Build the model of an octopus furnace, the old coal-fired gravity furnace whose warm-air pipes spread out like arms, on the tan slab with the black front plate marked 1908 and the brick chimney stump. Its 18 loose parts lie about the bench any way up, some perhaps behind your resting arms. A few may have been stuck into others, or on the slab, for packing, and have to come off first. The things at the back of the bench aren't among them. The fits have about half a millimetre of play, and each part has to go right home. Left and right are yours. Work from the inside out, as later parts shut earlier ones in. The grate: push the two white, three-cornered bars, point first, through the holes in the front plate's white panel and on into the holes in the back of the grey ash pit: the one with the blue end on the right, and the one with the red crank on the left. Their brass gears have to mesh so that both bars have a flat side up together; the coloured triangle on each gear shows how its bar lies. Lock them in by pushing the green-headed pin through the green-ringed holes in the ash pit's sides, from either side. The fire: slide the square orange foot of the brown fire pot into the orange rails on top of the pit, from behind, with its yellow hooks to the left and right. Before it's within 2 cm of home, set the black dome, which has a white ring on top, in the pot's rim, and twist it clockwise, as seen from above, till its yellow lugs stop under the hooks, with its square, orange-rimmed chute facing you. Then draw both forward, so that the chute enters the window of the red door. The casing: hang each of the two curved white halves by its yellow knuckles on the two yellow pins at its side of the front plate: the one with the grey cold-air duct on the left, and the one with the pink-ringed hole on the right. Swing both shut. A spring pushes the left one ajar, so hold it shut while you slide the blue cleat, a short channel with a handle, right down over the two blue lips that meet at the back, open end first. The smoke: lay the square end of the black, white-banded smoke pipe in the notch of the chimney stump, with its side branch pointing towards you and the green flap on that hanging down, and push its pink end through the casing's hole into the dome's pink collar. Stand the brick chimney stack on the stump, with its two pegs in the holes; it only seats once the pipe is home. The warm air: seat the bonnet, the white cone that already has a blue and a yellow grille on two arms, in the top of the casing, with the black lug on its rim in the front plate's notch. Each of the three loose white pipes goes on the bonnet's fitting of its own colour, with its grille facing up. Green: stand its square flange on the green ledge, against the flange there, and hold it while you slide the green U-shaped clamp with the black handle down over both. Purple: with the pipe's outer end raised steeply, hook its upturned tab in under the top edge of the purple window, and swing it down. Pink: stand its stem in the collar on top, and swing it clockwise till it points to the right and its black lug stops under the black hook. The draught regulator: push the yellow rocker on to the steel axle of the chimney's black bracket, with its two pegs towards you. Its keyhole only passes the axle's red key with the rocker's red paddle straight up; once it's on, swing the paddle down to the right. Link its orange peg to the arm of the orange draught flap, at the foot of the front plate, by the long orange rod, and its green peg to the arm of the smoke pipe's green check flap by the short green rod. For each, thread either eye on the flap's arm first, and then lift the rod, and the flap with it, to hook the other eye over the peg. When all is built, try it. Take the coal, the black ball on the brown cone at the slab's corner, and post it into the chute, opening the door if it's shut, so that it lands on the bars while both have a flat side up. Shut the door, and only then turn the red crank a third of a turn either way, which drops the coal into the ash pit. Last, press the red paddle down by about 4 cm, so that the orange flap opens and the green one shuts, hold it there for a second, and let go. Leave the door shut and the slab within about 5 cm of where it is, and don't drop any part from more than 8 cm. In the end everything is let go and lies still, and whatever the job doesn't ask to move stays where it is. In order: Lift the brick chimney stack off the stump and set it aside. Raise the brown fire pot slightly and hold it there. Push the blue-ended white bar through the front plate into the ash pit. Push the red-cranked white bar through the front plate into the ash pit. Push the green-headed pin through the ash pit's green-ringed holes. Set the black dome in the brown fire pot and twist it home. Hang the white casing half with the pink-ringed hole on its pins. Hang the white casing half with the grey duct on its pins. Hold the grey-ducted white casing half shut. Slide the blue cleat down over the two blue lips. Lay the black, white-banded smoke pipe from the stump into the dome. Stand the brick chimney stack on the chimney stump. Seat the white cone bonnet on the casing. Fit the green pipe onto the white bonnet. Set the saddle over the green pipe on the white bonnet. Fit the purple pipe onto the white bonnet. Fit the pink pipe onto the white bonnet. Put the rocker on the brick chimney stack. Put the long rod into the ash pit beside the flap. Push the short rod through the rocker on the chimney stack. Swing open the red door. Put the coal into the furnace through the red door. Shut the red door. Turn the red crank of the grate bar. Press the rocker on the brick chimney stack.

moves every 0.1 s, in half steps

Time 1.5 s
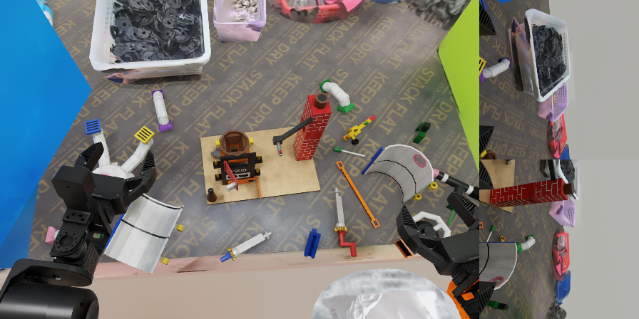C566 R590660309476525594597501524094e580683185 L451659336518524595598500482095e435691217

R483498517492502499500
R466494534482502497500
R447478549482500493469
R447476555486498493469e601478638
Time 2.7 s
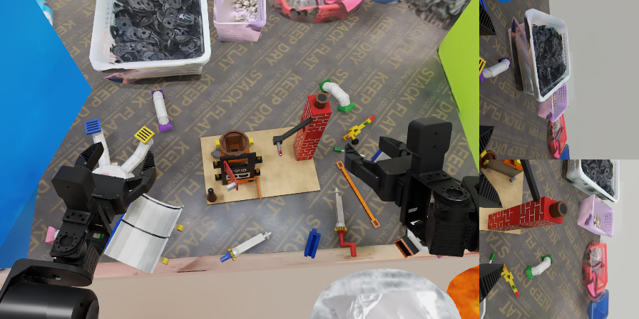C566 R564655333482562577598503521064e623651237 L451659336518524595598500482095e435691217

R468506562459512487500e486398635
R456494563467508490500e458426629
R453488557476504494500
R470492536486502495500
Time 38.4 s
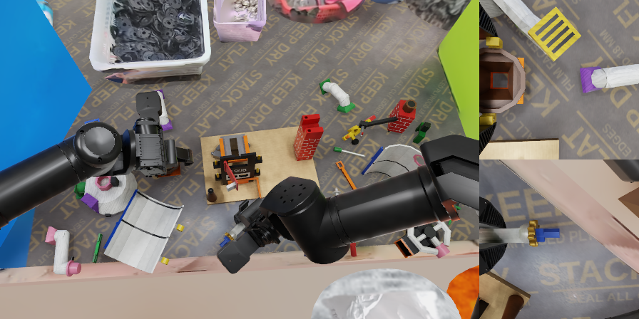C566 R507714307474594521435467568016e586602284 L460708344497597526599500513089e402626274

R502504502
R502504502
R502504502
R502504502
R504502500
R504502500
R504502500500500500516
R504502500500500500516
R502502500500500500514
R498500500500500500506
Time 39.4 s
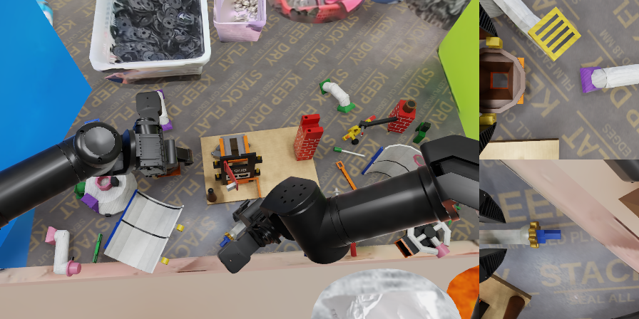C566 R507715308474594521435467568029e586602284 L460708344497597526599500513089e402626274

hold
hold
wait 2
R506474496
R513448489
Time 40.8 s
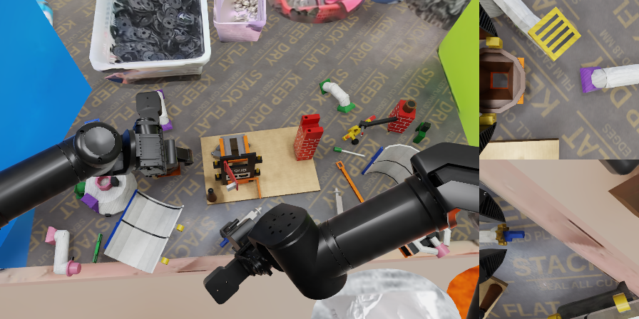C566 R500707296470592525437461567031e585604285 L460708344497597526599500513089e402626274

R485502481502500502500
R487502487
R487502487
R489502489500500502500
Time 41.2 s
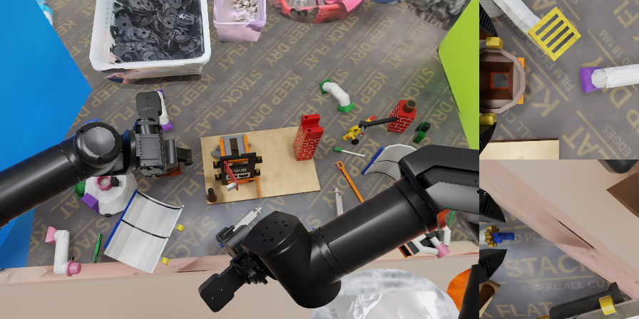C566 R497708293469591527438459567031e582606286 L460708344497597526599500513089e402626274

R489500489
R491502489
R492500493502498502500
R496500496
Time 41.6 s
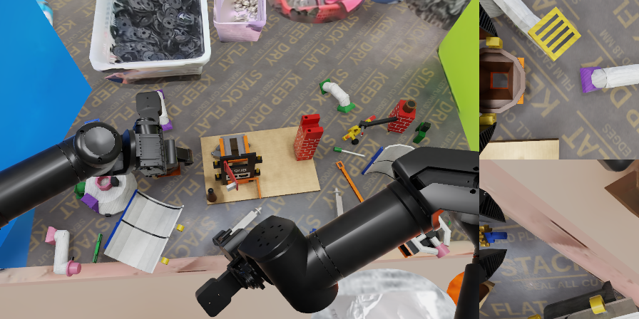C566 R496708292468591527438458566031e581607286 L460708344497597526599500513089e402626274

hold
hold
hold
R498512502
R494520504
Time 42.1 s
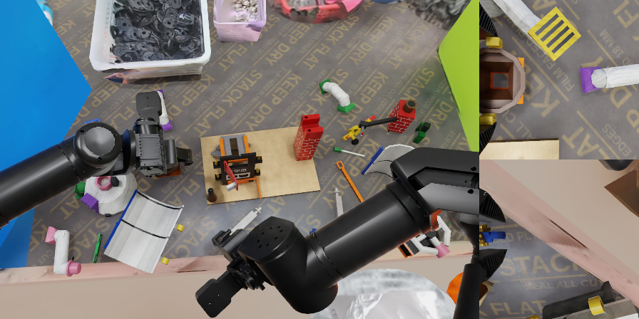C566 R495709292468591527438458566031e581608286 L460708344497597526599500513089e402626274

R494522504
R496512504
R496510504
R496510504
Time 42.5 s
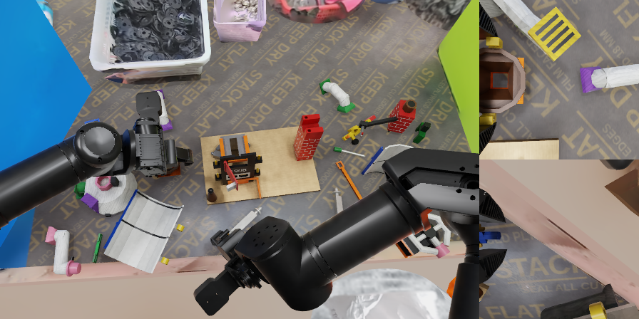C566 R494711293468591527438458566031e579610287 L460708344497597526599500513089e402626274

R496512504e502518500
R496512504e502520500
R498512502
R496510504
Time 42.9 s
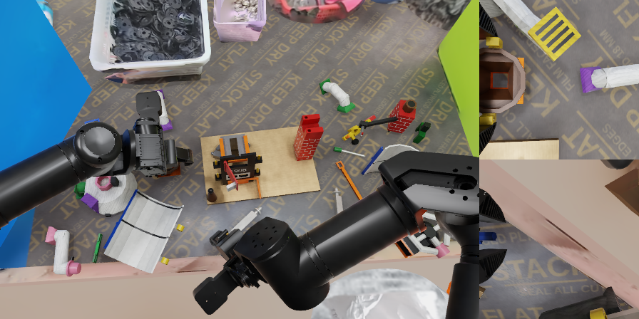C566 R494713293468591527438458566031e579613287 L460708344497597526599500513089e402626274

R498506504500502500469
R500502502500502500469
R500500502500502500477
R498498500500500502490
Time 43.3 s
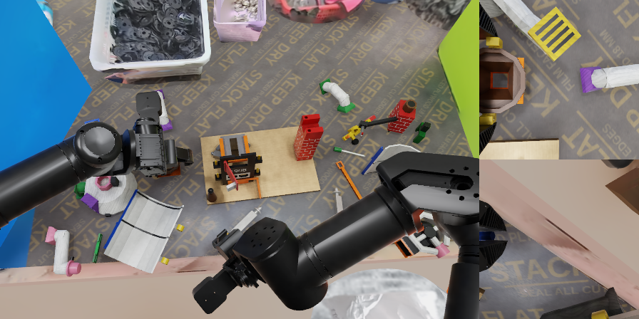C566 R494714294468591528438458566010e579614287 L460708344497597526599500513089e402626274

R498500500500500502490
R500500500500500500490
hold
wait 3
R502476500500496500490
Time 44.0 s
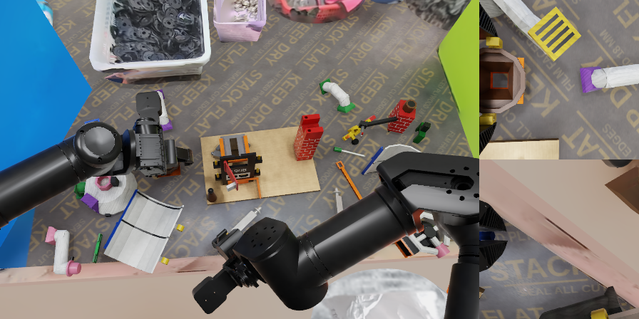C566 R494714293468591527438458566010e580612287 L460708344497597526599500513089e402626274

R506452500500492502490
R512452505504480506490
R520466503506468506490
R534488500506466504490
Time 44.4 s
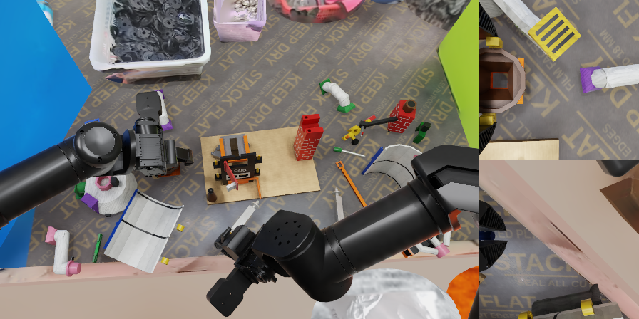C566 R496706292460589522429454554010e587603283 L460708344497597526599500513089e402626274

R534494502506466506490
R536498500504466504490
R536496504506468504490
R534496506506466506490e544488473
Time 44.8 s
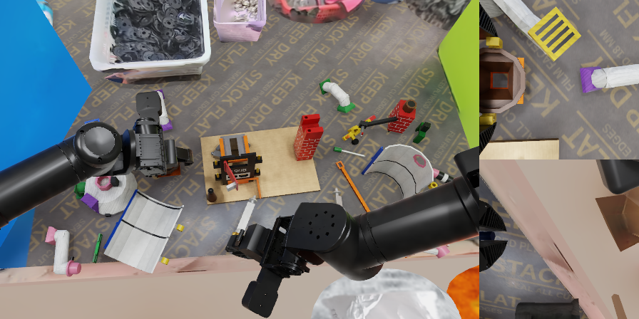C566 R501706291451586513420450532010e595596278 L460708344497597526599500513089e402626274

R532496504504466506490e541494475
R532498506504468506490
R528494506506466506490
R531496508506468506490
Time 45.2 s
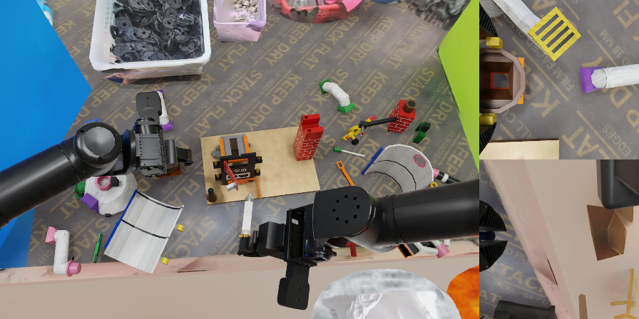C566 R507705290446584502416446509010e600594275 L460708344497597526599500513089e402626274

R531494508506468508490
R521496519504476506490
R510498529502488502490
R502498530502494500490
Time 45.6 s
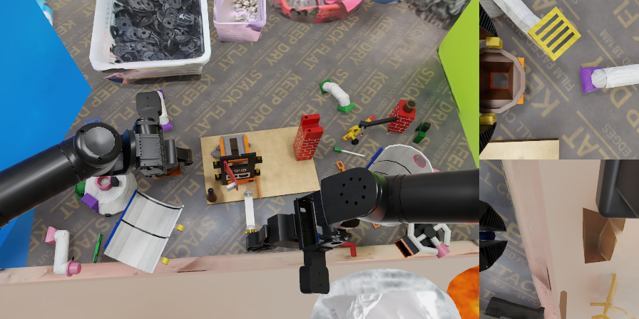C566 R511705292444583496417444497010e600594275 L460708344497597526599500513089e402626274

R499496522502494502490
R499496518502494502490e500508502
R499498516502494502490e502510502
R499498516
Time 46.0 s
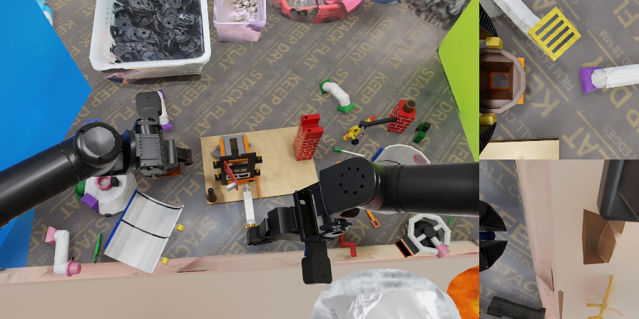C566 R512705296444582494418443493010e599595276 L460708344497597526599500513089e402626274

R499496514502496502490
R497496512
R497496508
R496498504
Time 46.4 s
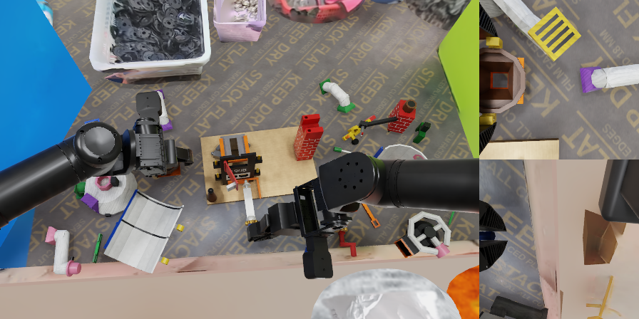C566 R512705297444582494418443491010e599595276 L460708344497597526599500513089e402626274

R496498502
R496498502
R496496502
R496496500
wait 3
R498498500500498502490
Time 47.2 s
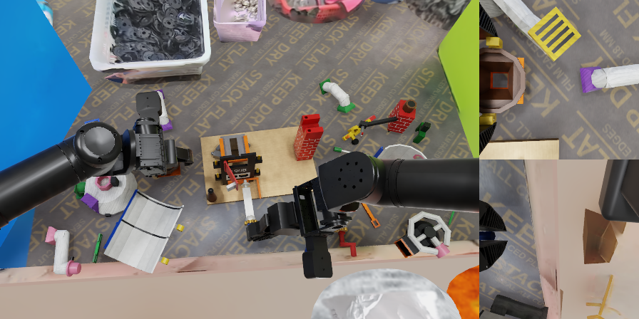C566 R511704297443582493419443491010e599595276 L460708344497597526599500513089e402626274

R498496500502500504490
hold
hold
hold
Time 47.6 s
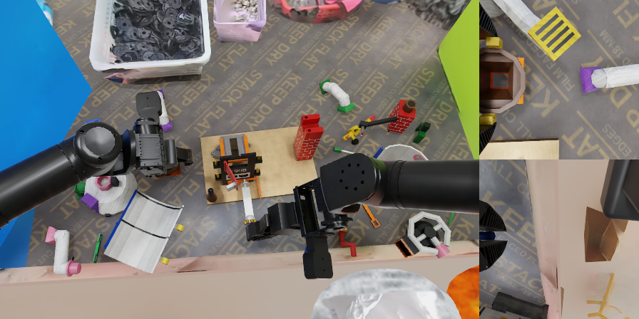C566 R511704298442581494419442490010e599595276 L460708344497597526599500513089e402626274

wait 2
R500502504
R501502508
R501502510
R499500510
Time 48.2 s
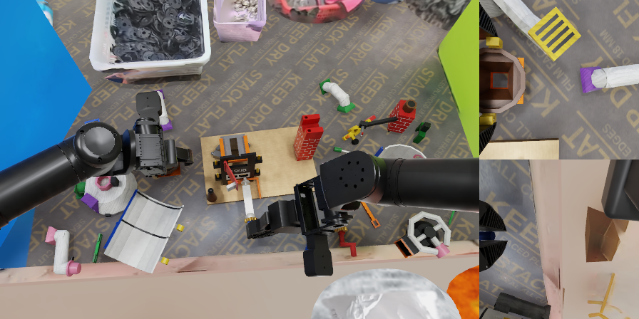C566 R511704299442581495419442490010e599595276 L460708344497597526599500513089e402626274

R497500510
R495500512
R497500508
R497500510
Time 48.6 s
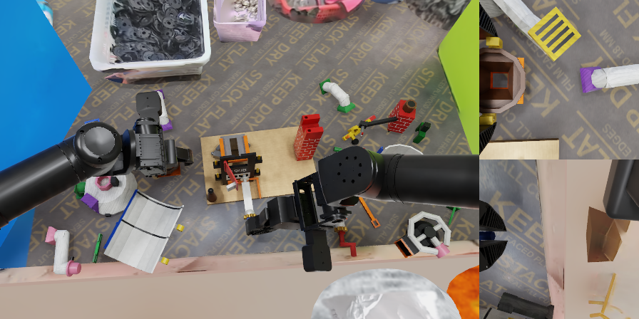C566 R511704301442581495419442490010e598595277 L460708344497597526599500513089e402626274

R497500510
R497500512
R499500508
R497500508
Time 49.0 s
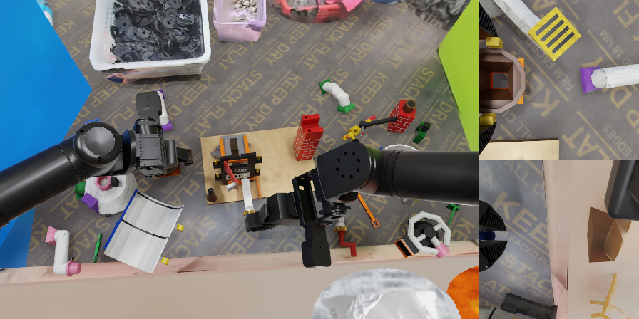C566 R511704303442581495419442490010e597595277 L460708344497597526599500513089e402626274

R497500510
R497500514
R497500512
R497500512
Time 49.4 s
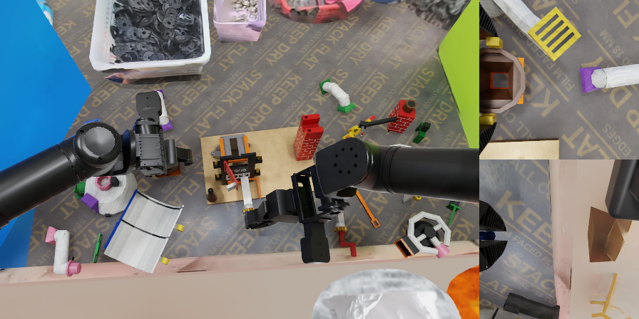C566 R510704305442581494419442490010e596596278 L460708344497597526599500513089e402626274

R497500512
R497500514
R497500510
R497500508
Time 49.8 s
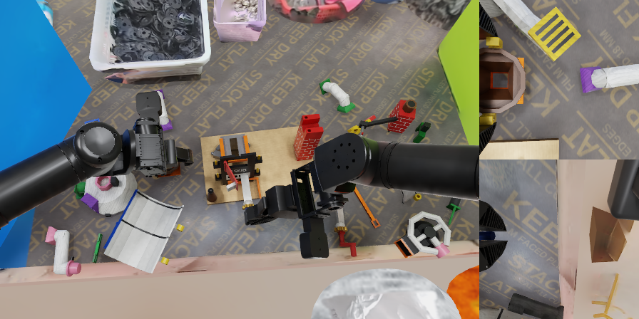C566 R510704307442581495419442490010e595596279 L460708344497597526599500513089e402626274

R497500510
R497500512
R497500508
R497500508
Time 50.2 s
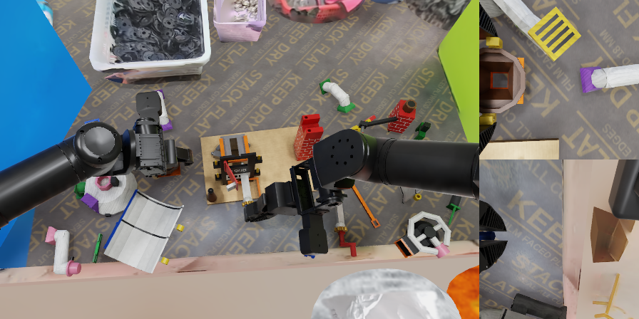C566 R510704309442581495419442490010e593596279 L460708344497597526599500513089e402626274

R497500510
R497500512
R497500508
R497500510
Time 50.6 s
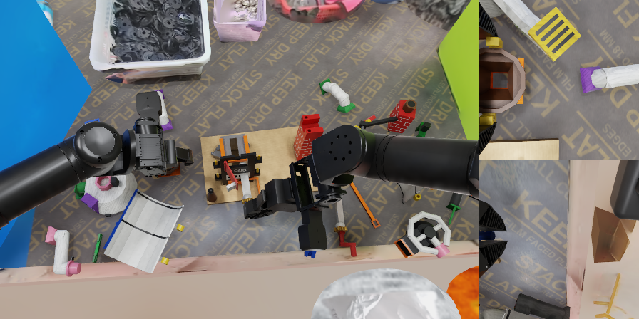C566 R510704311442581494419442490010e592597280 L460708344497597526599500513089e402626274

R497500510
R495500512
R497500508
R497500510
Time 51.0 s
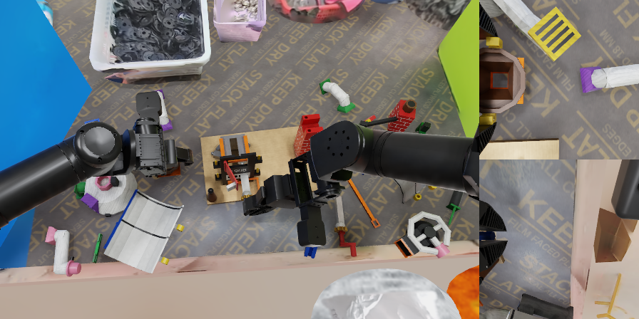C566 R509704313442581495419442490010e591597281 L460708344497597526599500513089e402626274

R497500510
R495500512
R497500508
R497500510e500512504
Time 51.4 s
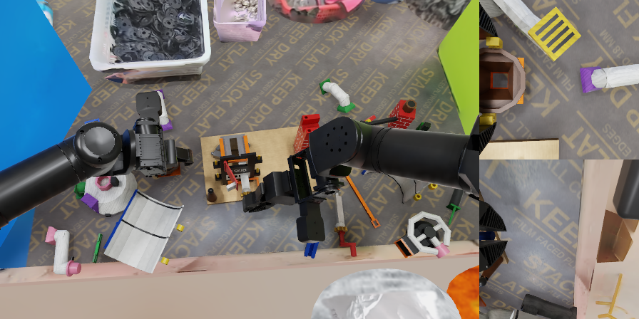C566 R509704314442581495419442490010e590598281 L460708344497597526599500513089e402626274

R497500510e498512504
R497500514
R499500510
R497500508
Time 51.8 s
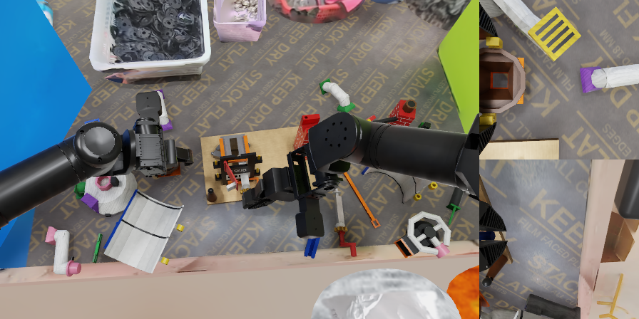C566 R509704317442581495419442490010e590599282 L460708344497597526599500513089e402626274

R497500510
R495498512
R495498510
R497500510
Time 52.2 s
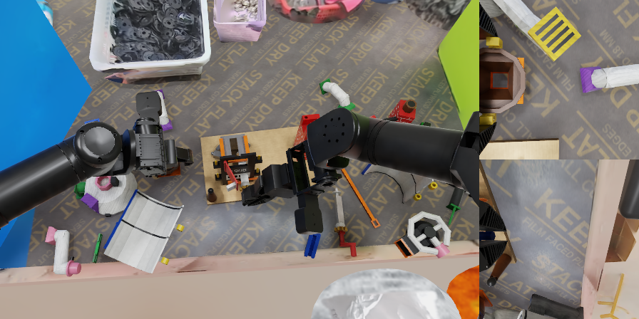C566 R509704319442581494419442490010e588600283 L460708344497597526599500513089e402626274

R497500510
R497500512
R497500508
R497500510
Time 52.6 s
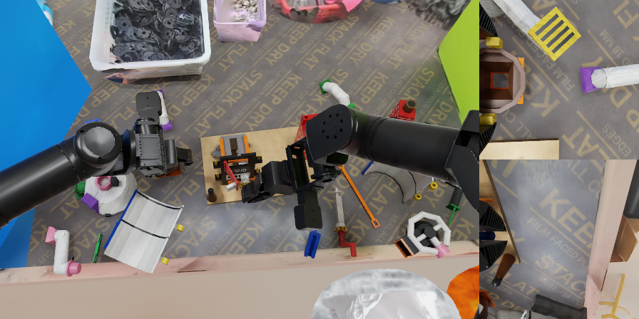C566 R509704320442581495419442490010e587600283 L460708344497597526599500513089e402626274

R495500510
R495500512
R497500508
R497500510
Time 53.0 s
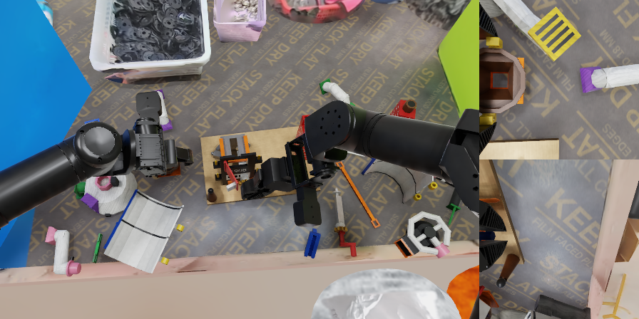C566 R508704322442581495419442490010e585601284 L460708344497597526599500513089e402626274

R495500510
R495500512
R497500508
R497498510
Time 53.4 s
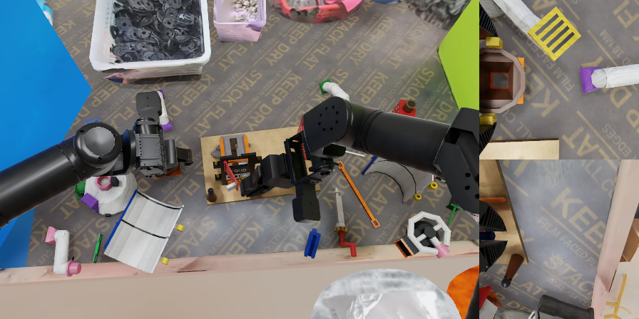C566 R508704324442581495419442490010e584602284 L460708344497597526599500513089e402626274

R497498510
R497500514e498516504
R497500512e500516502
R497498508
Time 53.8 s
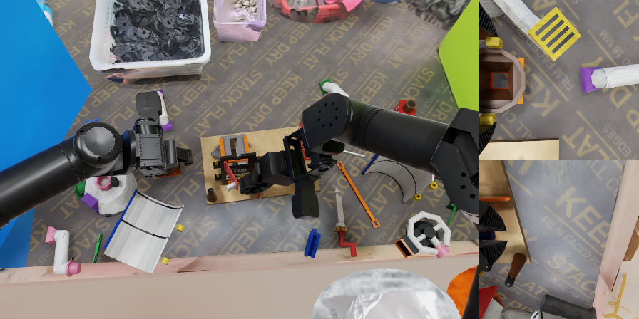C566 R507704326442581494419442490010e584604285 L460708344497597526599500513089e402626274

R498498506
hold
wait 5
R500500502500500498516
R500500502500500498516
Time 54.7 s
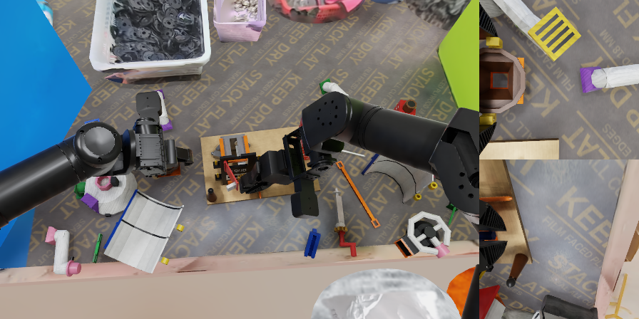C566 R507704327442582494419442490015e583604285 L460708344497597526599500513089e402626274

R500500500500500500514
R502502496500498500506
R502502494
R502502496
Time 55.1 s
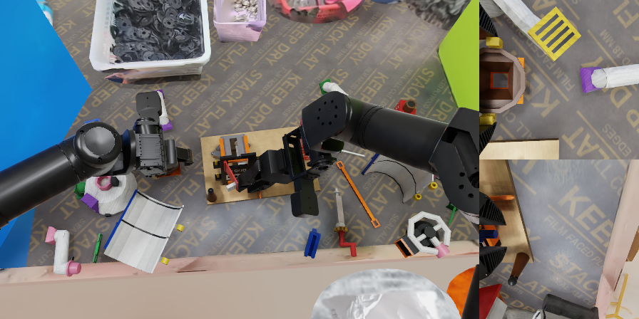C566 R507704327442581494419442490025e583604285 L460708344497597526599500513089e402626274

hold
hold
R508492499
R514484501
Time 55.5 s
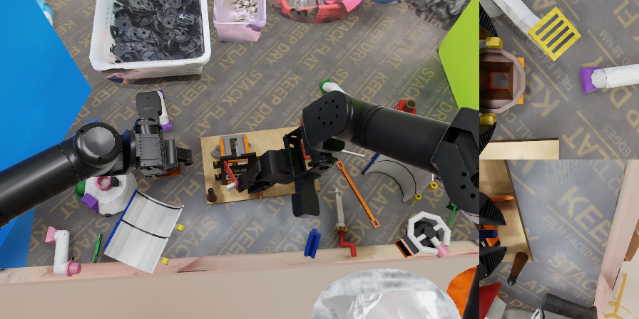C566 R508703326442581494419442490025e584603285 L460708344497597526599500513089e402626274

R524468502
R532458502
R522470505
R508490501
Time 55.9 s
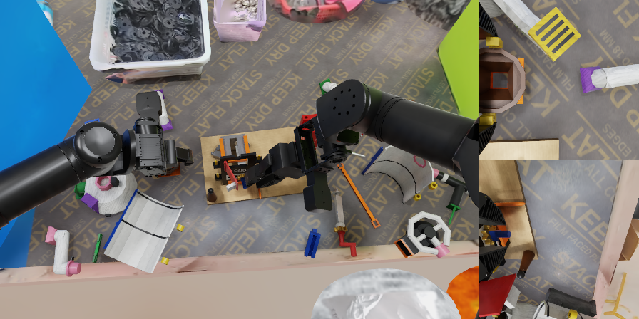C566 R512697327442581494419442490025e587599283 L460708344497597526599500513089e402626274

hold
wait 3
R513496491503502492500
R525490482507502484500
R540482467510502475500
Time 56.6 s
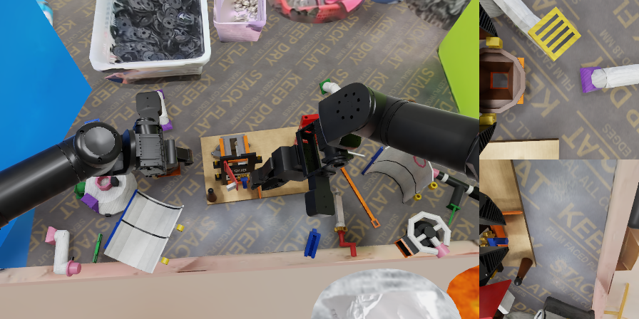C566 R515696325447585497416447489025e589596281 L460708344497597526599500513089e402626274

R549478457514502469500
R551480451516502467500
R551486451516500467500
R551496449514500467500e528466466
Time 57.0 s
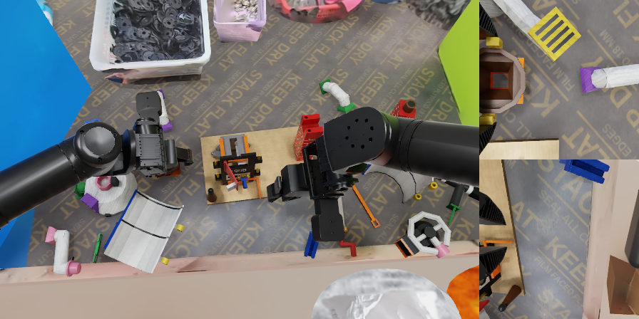C566 R526693317469595508405470486025e595584273 L460708344497597526599500513089e402626274

R553500453514502467500e524474470
R549502451514502469500
R551502453516500467500
R553506451516500465500
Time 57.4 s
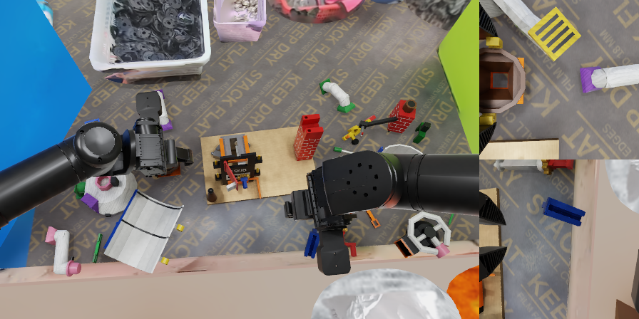C566 R539694308497598521401499487025e598578268 L460708344497597526599500513089e402626274

R551510451514502465500
R551512449514502467500e490492501
R553512451514500467500e487500509
R551516449514500467500
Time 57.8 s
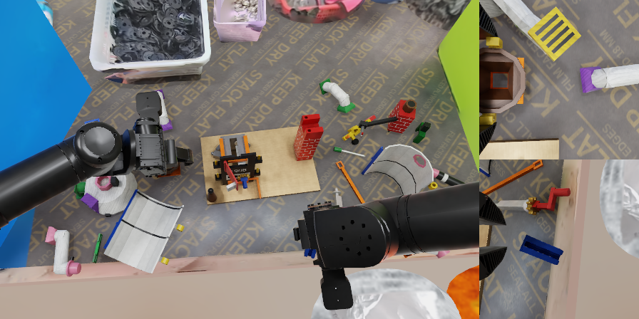C566 R550695300521592532404525491025e595576269 L460708344497597526599500513089e402626274

R551520449514502465500
R549526447510502469500
R541528453508500473500
R534526462507500478500
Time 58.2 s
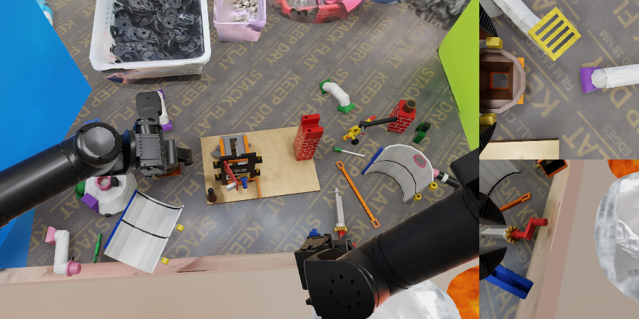C566 R559698293539583540410544496025e586578275 L460708344497597526599500513089e402626274

R517518477501500488500
R515516481501500492500e499532518
R517514485505500490500e501538520
R517518479501502490500
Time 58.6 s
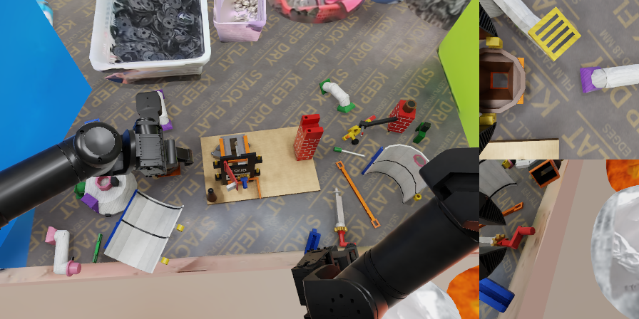C566 R563701289546578543415552498025e583585279 L460708344497597526599500513089e402626274

R511514483501500492500
R509510489502500494500
R509510487500500494500e507528510
R507508492502500496500e510530507
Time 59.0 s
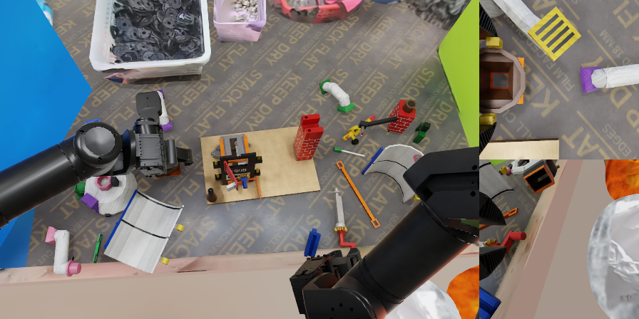C566 R565703287551574544418557499025e581589282 L460708344497597526599500513089e402626274

R505512492502500496500
R507510492
R505508492500500496500
R504504496
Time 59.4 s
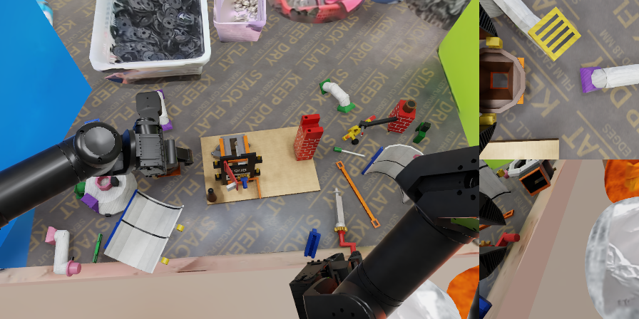C566 R567704285553573544419559500025e580592283 L460708344497597526599500513089e402626274

Re504510502
Re508508499
hold
R496502500
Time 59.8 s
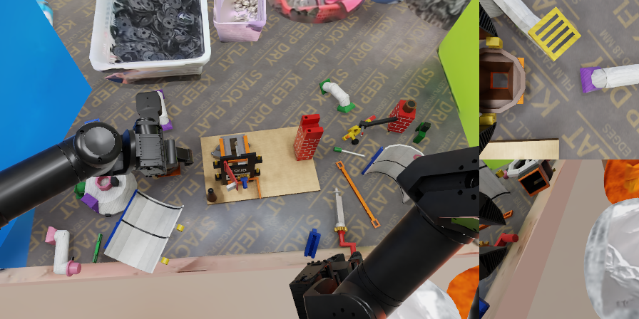C566 R567704285553572544419559500025e581593283 L460708344497597526599500513089e402626274

hold
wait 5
R506506504
R510514507
R517522511
